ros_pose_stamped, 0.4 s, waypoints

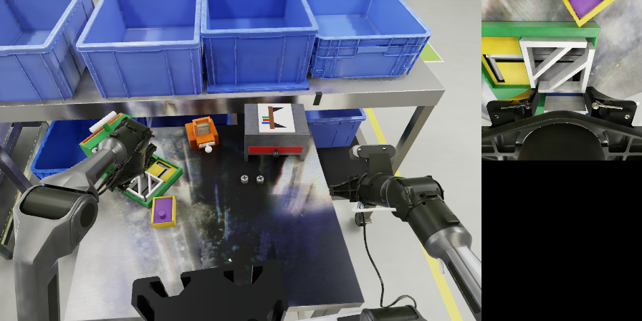R 267 -323 163, 64 -6 -76, 9 100 0, 20. L 465 212 38, 22 27 -94, -77 64 0, 66. Camera -116 -6 739, 65 -9 -76, -14 -99 0
right_pose: {position: {x: 0.2671, y: -0.3229, z: 0.1627}, orientation: {x: 0.041, y: 0.938, z: -0.015, w: 0.344}}
right_gripper: {position: 0.0197}
left_pose: {position: {x: 0.4647, y: 0.2124, z: 0.0378}, orientation: {x: -0.419, y: 0.891, z: 0.075, w: 0.159}}
left_gripper: {position: 0.0661}

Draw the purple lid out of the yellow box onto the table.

right_pose: {position: {x: 0.2676, y: -0.3230, z: 0.1621}, orientation: {x: 0.037, y: 0.938, z: -0.014, w: 0.344}}
right_gripper: {position: 0.0202}
left_pose: {position: {x: 0.4648, y: 0.2120, z: 0.0380}, orientation: {x: -0.412, y: 0.894, z: 0.071, w: 0.160}}
left_gripper: {position: 0.0811}
